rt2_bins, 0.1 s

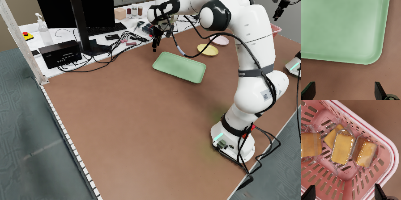R 423 -848 210, -4 6 -100, 46 -88 -7, 88. L 715 409 131, 0 0 -100, -54 84 0, 89. Camera -44 1165 767, 47 -48 -75, -63 -77 10

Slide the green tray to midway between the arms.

0 128 128 128 128 128 128 1 128 128 128 128 128 129 0
